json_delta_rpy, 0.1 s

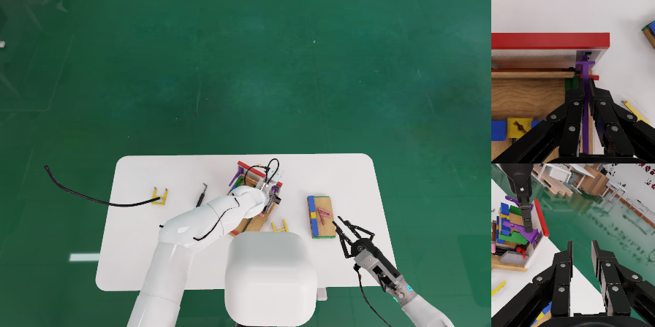R 446 -299 322, 80 58 -11, 54 -64 55, 21. L 609 -90 161, 45 -24 -86, -48 -88 0, 6. Camera 75 8 1393, 47 1 -88, 4 -100 1

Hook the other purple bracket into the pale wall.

{"left": {"grip": 0.00}}
